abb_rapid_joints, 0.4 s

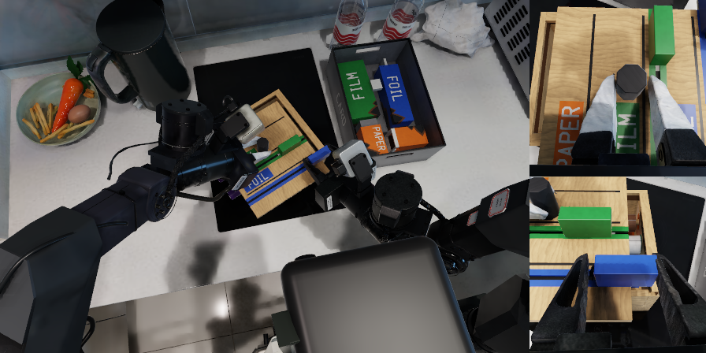R joints 46 97 -21 -68 -29 -3, 337 -108 179, 88 31 -37, 33 -94 0, 42. L joints -36 109 -79 1 -20 29, 386 -8 180, 27 -74 -62, -94 -35 1, 20. Camera 162 40 743, 29 -7 -96, -24 -97 0
T_ROB_R: MoveAbsJ [46.1,97.3,-21.4,-68.1,-28.9,-2.9], vmax, fine, tool0;
T_ROB_R: g_MoveTo 41.6;
T_ROB_L: MoveAbsJ [-36.0,109.3,-78.7,0.9,-19.7,29.4], vmax, fine, tool0;
T_ROB_L: g_MoveTo 19.7;

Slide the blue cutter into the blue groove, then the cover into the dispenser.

T_ROB_R: MoveAbsJ [46.7,97.8,-21.8,-68.1,-29.3,-2.7], vmax, fine, tool0;
T_ROB_R: g_MoveTo 0.0;
T_ROB_L: MoveAbsJ [-36.0,109.3,-78.7,0.9,-19.5,29.4], vmax, fine, tool0;
T_ROB_L: g_MoveTo 0.0;
